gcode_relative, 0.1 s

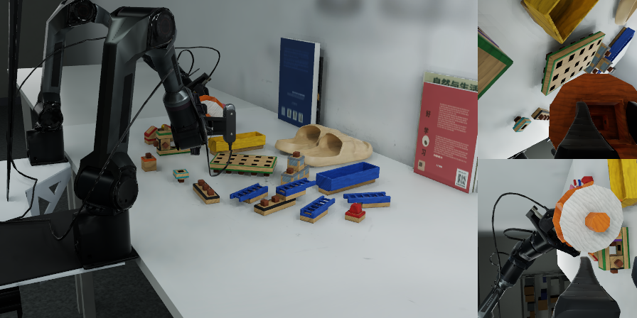R 302 12 136, 44 89 -15, -6 -14 -99, 40. L 376 136 127, 28 -78 -57, 65 -28 71, 38. Camera -200 -1169 451, 44 84 -30, 89 -46 1

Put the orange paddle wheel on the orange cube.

T1 G91 G1 X0.0 Y0.0 Z0.0 A0.0 B0.0 C0.0 S39.5
T2 G91 G1 X-6.7 Y-2.2 Z-3.9 A-1.7 B1.2 C1.0 S0.0
